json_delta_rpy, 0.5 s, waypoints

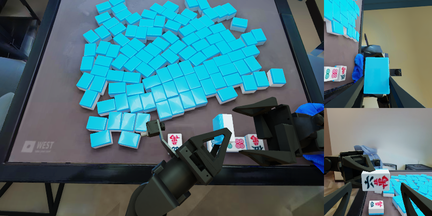R 504 -43 159, 2 96 26, 100 -2 0, 79. L 491 2 160, 63 -78 -5, -2 -7 100, 35. Camera 418 111 485, 37 0 -93, -1 -100 -1

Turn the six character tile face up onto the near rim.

{"right": {"position": {"x": 0.3, "y": 31.5, "z": 1.2}, "rotation": {"roll": -0.1, "pitch": 0.2, "yaw": 0.1}, "grip": 0.80}, "left": {"position": {"x": 0.8, "y": -0.6, "z": -2.1}, "rotation": {"roll": -3.9, "pitch": 0.4, "yaw": 0.3}, "grip": 0.25}}
